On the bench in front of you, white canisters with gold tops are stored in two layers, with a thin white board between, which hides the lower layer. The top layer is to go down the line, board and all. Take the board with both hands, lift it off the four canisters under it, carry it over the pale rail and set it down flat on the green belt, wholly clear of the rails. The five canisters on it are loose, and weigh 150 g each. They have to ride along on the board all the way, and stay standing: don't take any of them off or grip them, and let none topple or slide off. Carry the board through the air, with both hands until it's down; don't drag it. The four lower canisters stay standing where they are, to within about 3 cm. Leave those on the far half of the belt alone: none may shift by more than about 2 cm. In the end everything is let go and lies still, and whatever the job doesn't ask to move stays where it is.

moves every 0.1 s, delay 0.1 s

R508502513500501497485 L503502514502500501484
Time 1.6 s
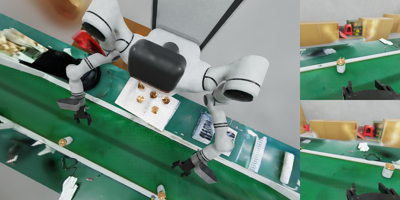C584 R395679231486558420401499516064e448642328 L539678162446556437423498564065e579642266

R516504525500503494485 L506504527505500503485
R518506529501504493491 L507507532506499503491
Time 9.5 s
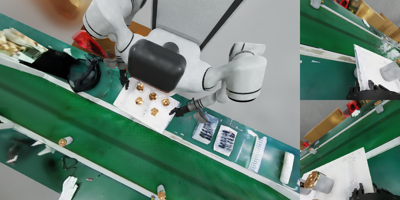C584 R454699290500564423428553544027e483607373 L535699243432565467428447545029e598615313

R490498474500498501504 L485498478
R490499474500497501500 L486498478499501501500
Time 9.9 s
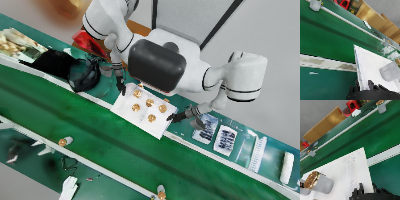C584 R448699279502565424428553544027e474612373 L531699233432565467428447544029e599621306

R489498470499497502500e477518491 L485499476499500501504
R488498467499497501500 L484499475499499501500
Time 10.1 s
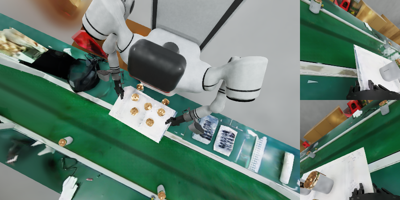C584 R446699273502565424427553543027e468616372 L528699227432565466428447544029e599624302

R488497468499497501500 L484497476
R488497468499497501500 L484497477499500501500
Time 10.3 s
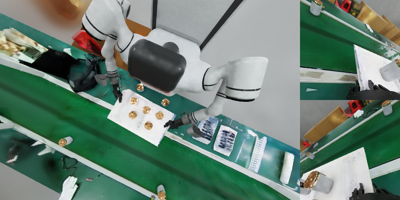C584 R443699267503565424427553542027e463619369 L526699222432565465427447543029e598627298

R488497466499497501500 L483498475499499500500
R488497468499498501500 L483497477
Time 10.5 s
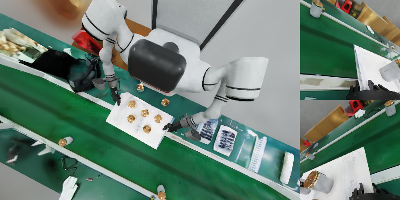C584 R440699261504565424426553541027e459623366 L524699217433565464426447542029e597630294

R489497467498498501500 L483497476499500501500e499510474
R488497465498497500500 L483498474e500509470
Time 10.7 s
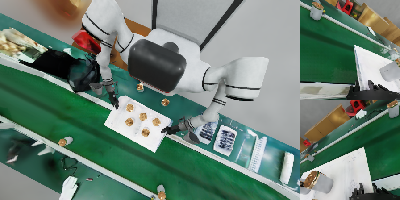C584 R438699255505565424425552540027e455627362 L522699212434565463426448542029e596632290

R489496467 L483496476499500501500
R489496466 L483496475
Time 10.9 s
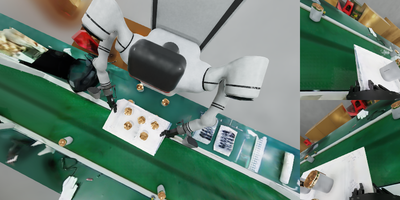C584 R435699249506565424424552539027e451630357 L519699207434565463425448541029e596634284

R488497464499499500500 L482498473500499501500
R489495465 L482496475
